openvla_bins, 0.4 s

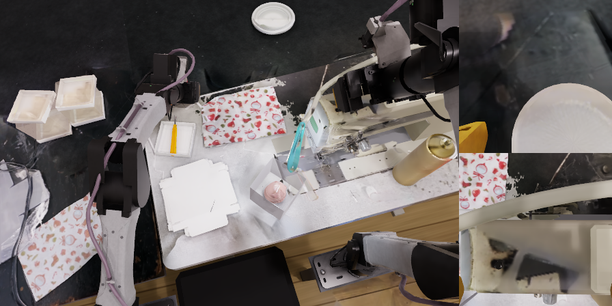R 260 -119 565, -7 -5 100, 97 -26 5, 94. L -147 -199 953, 11 -27 96, 99 8 -9, 63. Camera 780, -5 -41 -91

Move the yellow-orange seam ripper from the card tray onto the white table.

128 128 128 128 128 128 255 128 132 152 125 129 127 173
